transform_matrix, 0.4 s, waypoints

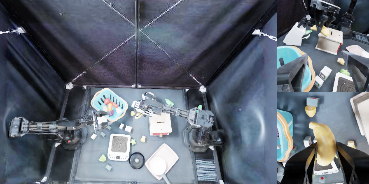R 134 -29 184, 6 14 -99, -42 -90 -15, 27. L 79 171 229, 28 -95 -14, -92 -30 25, 62. Camera -215 -3 1243, 44 -1 -90, 2 -100 2
right matrix: 0.907 -0.416 0.061 0.134 -0.420 -0.897 0.138 -0.029 -0.003 -0.151 -0.989 0.184; gripper: 0.027
left matrix: 0.275 -0.920 0.278 0.079 -0.057 -0.304 -0.951 0.171 0.960 0.245 -0.136 0.229; gripper: 0.062

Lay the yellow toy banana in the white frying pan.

right matrix: 1.000 -0.004 -0.005 -0.027 -0.003 -0.985 0.173 -0.070 -0.006 -0.173 -0.985 0.172; gripper: 0.000
left matrix: 0.275 -0.921 0.278 0.079 -0.058 -0.304 -0.951 0.171 0.960 0.245 -0.137 0.228
